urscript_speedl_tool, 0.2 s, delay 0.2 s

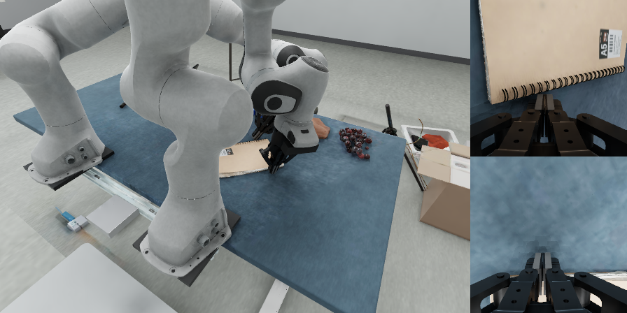R 120 516 571, -17 98 6, -93 -14 -33, 1. L 82 521 754, -61 75 -25, -75 -65 -13, 1. Camera 545, 0 64 77, 100 -1 0

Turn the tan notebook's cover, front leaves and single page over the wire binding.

speedl(in_tool([0.001, 0.000, 0.002, 0.00, 0.00, 0.00]), a=5) # right
rq_move(255) # right
speedl(in_tool([0.000, 0.000, 0.000, 0.00, 0.00, 0.00]), a=5) # left
rq_move(254) # left
